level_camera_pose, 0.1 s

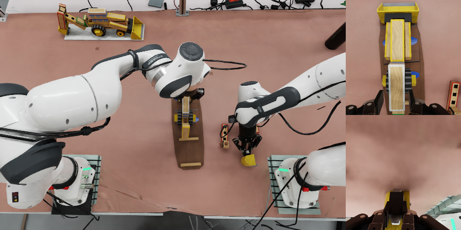R 330 1014 140, 12 71 -70, 99 0 17, 23. L 37 848 349, 0 100 -1, 100 0 -2, 44. Camera 1057, -2 95 31, 100 3 0
R583753285512571430599500517023 L509712337500600499600500498044

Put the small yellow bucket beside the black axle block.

R583751285512571431599500517000 L509712337500600500600500498044
